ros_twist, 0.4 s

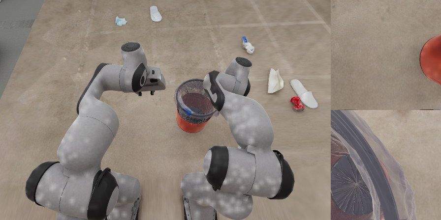R 437 -297 349, 1 12 -99, -1 -99 -12, 7. L 405 78 445, 0 -11 -99, 2 -99 11, 46. Camera -140 -13 1188, 52 0 -85, 1 -100 1

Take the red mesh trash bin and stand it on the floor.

right_twist: {linear: {x: 0.022, y: -0.115, z: -0.006}, angular: {x: -0.02, y: -0.01, z: -0.01}}
right_gripper: {position: 0.000}
left_twist: {linear: {x: -0.001, y: -0.001, z: 0.001}, angular: {x: 0.01, y: -0.01, z: 0.00}}
left_gripper: {position: 0.046}
